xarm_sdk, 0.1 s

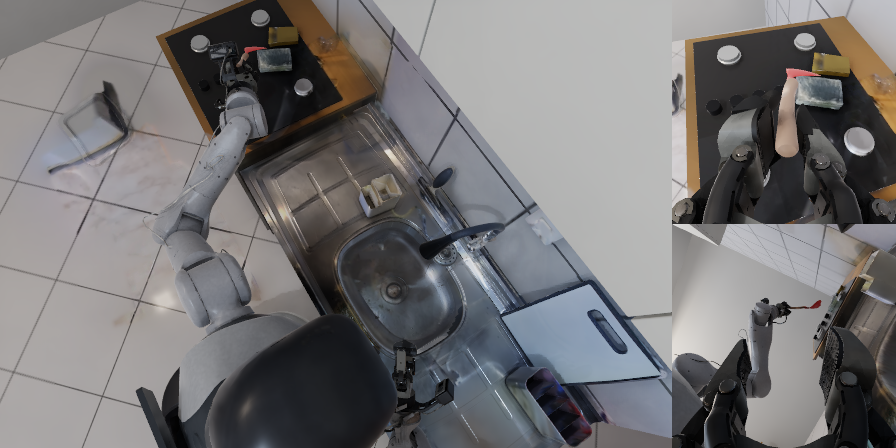R 297 -62 200, 46 81 35, 45 13 -88, 58. L 305 798 326, 32 90 -29, 95 -32 6, 10. Camera 153 25 1203, 16 26 -95, 86 -51 0
right.set_servo_cartesian([297.0, -62.2, 199.8, -68.1, -17.9, -36.7])
right.set_gripper_position(407)
left.set_servo_cartesian([305.2, 798.2, 326.4, 168.8, -72.7, 82.1])
left.set_gripper_position(73)

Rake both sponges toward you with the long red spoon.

right.set_servo_cartesian([297.0, -62.2, 199.8, -68.2, -17.9, -36.6])
right.set_gripper_position(411)
left.set_servo_cartesian([330.0, 810.4, 307.1, 164.6, -73.7, 86.2])
left.set_gripper_position(0)
